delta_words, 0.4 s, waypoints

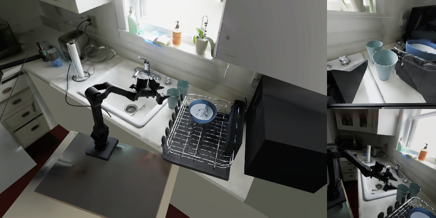R 13 844 983, 86 31 40, 42 0 -91, 85. Camera 1000, 0 71 70, 100 0 0

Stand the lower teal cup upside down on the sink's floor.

R right 27 down 58 away 10 tipaway 6 cw 1 tipright 12 open 1
